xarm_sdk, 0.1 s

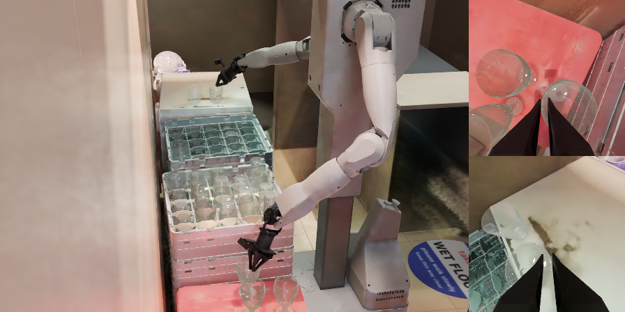R 400 -849 298, 59 -40 -70, -62 -78 -8, 15. L 469 414 24, 42 22 -88, 36 -93 -6, 12. Base. Camera 854 2130 1381, -16 -88 -45, -98 18 0
right.set_servo_cartesian([399.6, -849.1, 298.4, -173.8, -45.0, -42.8])
right.set_gripper_position(140)
left.set_servo_cartesian([469.1, 414.2, 24.0, -175.9, -28.2, 19.3])
left.set_gripper_position(110)
base.move(0.0, 0.0, 0.0)

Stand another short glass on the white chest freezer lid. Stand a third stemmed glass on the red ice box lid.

right.set_servo_cartesian([402.1, -850.9, 302.4, -173.4, -45.6, -43.2])
right.set_gripper_position(378)
left.set_servo_cartesian([474.1, 414.2, 26.9, -175.9, -28.6, 19.6])
left.set_gripper_position(304)
base.move(-0.2, -0.2, 0.0)
